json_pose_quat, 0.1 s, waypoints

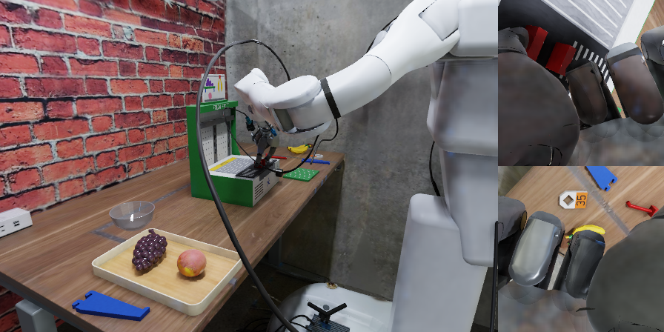R 319 -529 325, 30 49 -82, -27 87 42, 94, tips -33 -104 249, -34 -216 249, -3 -137 150, 18 -140 143, 34 -152 127. L 506 13 119, 50 4 -87, 8 -100 0, 40, tips -48 141 239, -48 192 239, -19 146 142, 0 150 132, 19 159 122. Camera 42 970 418, 45 -85 -28, -88 -47 0
{"right": {"position": [0.319, -0.529, 0.325], "rotation": [0.184, -0.098, 0.949, 0.238], "gripper": 0.094, "thumb": [-0.033, -0.104, 0.249], "index": [-0.034, -0.216, 0.249], "middle": [-0.003, -0.137, 0.150], "ring": [0.018, -0.140, 0.143], "little": [0.034, -0.152, 0.127]}, "left": {"position": [0.506, 0.013, 0.119], "rotation": [0.011, -0.965, -0.038, -0.259], "gripper": 0.040, "thumb": [-0.048, 0.141, 0.239], "index": [-0.048, 0.192, 0.239], "middle": [-0.019, 0.146, 0.142], "ring": [0.000, 0.150, 0.132], "little": [0.019, 0.159, 0.122]}}

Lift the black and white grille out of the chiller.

{"right": {"rotation": [0.190, -0.099, 0.946, 0.242]}, "left": {"position": [0.506, 0.015, 0.124], "rotation": [0.009, -0.965, -0.040, -0.260], "gripper": 0.000}}
